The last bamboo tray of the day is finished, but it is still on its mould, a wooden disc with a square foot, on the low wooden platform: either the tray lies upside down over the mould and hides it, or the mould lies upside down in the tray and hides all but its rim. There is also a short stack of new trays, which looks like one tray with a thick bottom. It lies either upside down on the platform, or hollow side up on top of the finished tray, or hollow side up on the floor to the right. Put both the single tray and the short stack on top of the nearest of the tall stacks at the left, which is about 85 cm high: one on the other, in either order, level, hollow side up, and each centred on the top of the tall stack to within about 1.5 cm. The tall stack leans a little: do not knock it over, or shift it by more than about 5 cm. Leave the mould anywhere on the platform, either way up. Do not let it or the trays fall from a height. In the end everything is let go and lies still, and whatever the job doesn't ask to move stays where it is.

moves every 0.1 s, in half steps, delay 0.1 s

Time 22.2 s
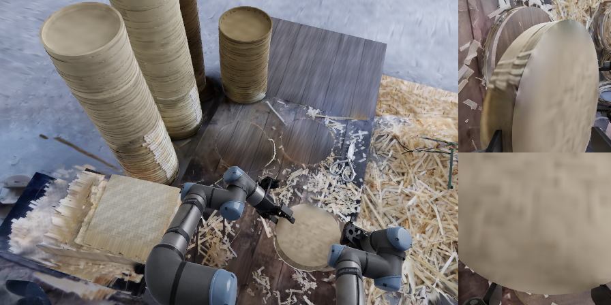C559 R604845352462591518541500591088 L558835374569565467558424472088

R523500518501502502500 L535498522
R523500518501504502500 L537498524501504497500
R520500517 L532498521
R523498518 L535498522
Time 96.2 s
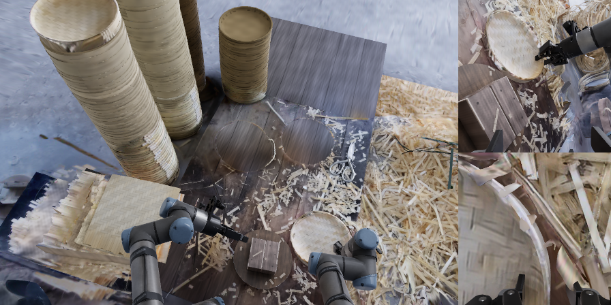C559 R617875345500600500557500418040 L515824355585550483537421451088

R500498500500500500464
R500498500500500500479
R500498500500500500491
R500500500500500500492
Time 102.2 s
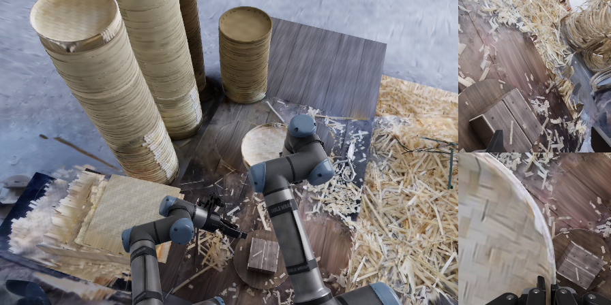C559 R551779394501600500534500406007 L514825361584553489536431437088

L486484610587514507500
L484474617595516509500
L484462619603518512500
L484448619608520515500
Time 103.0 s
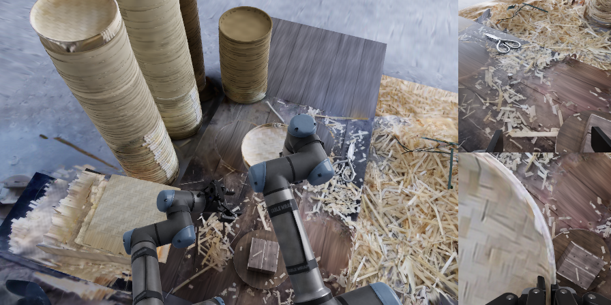C559 R551780394501600500534500406007 L510816389580556524527503404088

L498394577620526526500
L502390563618526526500
L505388547614526528500
L509390533611524529500
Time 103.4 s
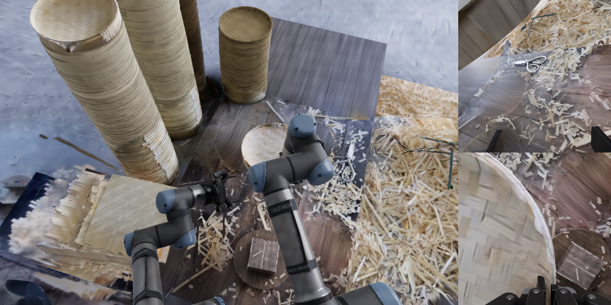C559 R551780394501600500534500406007 L510804399578547541514551415088

L511394520604522529500
L513400508598520529500
L515406499590520529500
L515416493582518526500
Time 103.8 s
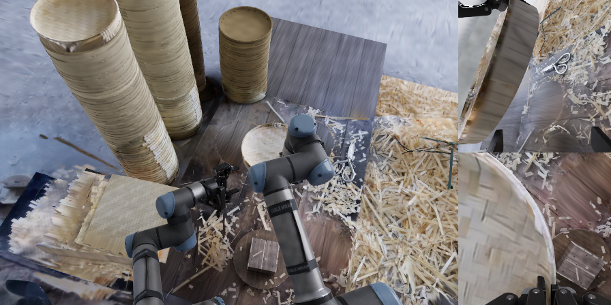C559 R551779394501600500534500406007 L511791402577535553499584445088

L515428489571516525500
L513440487561512520500
L511454488547510516500
L509468489535506512500
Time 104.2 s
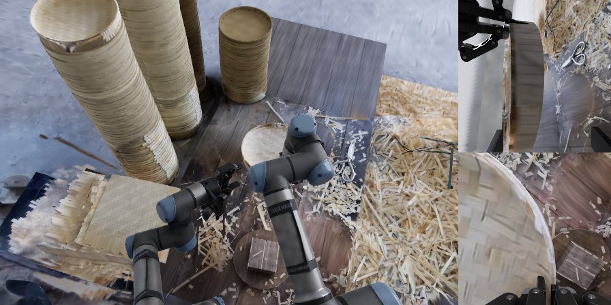C559 R551779394501600500534500406007 L513782401578526557487596474088

L506480492521504508500
L504490494512502504500
L503494497507502502500
hold
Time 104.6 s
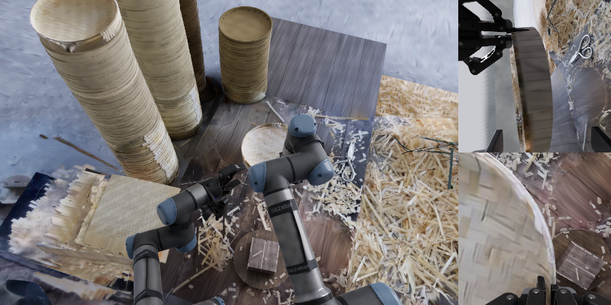C559 R551779394501600500534500406007 L513778400578523558482597485088

hold
hold
hold
hold
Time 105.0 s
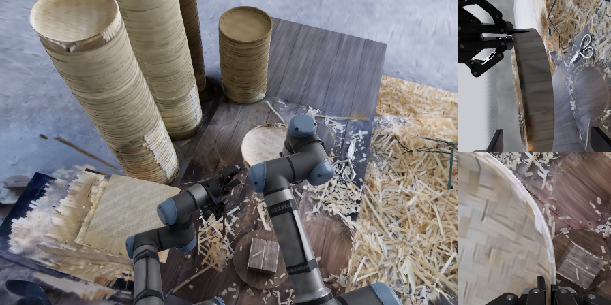C559 R551779393501600500534500406007 L514778400578522558482598487088

L509502508501500496500
L517502513504500492500
L523504520507500489500
L526502521509498489500
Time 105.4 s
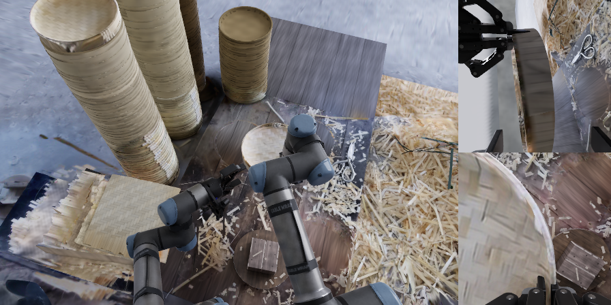C559 R551779393501600500534500406007 L515778401579521558483598488088

L526502523511498488500
L526500521509498489500
L523500518507500489500
L520500517507500489500
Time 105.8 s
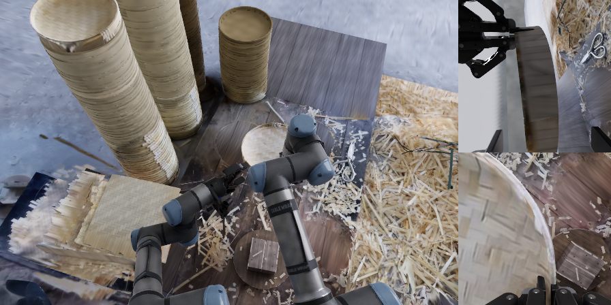C559 R551779394501600500534500406007 L518779403579515559488599491088

L518500515506500492500
L518500515506500492500
L515500514506500492500
L515500514506500494500
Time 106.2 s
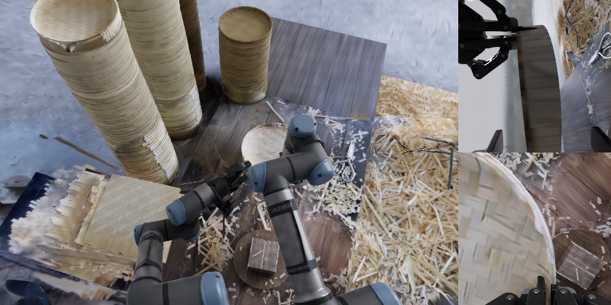C559 R551779394501600500534500406007 L520779405580510559492599494088

L513498513504500494500
L512498511504498494500
L510498511504498494500
L509498510503498495500
